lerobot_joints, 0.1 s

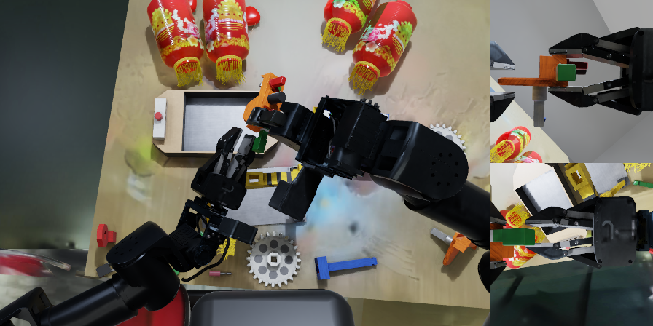R joints -40 -39 44 -127 35 -3 76, 415 -12 383, 37 53 -76, 25 73 63, 36. L joints -2 40 -53 -128 -14 20 32, 406 26 322, 90 -42 15, -24 -74 -63, 24. Camera 155 20 1162, 24 0 -97, 0 -100 0
{"right_j1.pos": -40.0, "right_j2.pos": -39.3, "right_j3.pos": 44.2, "right_j4.pos": -127.5, "right_j5.pos": 35.3, "right_j6.pos": -3.3, "right_j7.pos": 75.8, "right_grip.pos": 34, "left_j1.pos": -1.9, "left_j2.pos": 40.4, "left_j3.pos": -53.1, "left_j4.pos": -127.7, "left_j5.pos": -14.4, "left_j6.pos": 19.9, "left_j7.pos": 31.6, "left_grip.pos": 23}

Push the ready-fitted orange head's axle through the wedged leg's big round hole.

{"right_j1.pos": -40.0, "right_j2.pos": -39.3, "right_j3.pos": 44.2, "right_j4.pos": -127.5, "right_j5.pos": 35.3, "right_j6.pos": -3.3, "right_j7.pos": 75.8, "right_grip.pos": 0, "left_j1.pos": -0.9, "left_j2.pos": 41.3, "left_j3.pos": -53.1, "left_j4.pos": -128.5, "left_j5.pos": -14.6, "left_j6.pos": 19.9, "left_j7.pos": 32.1, "left_grip.pos": 24}
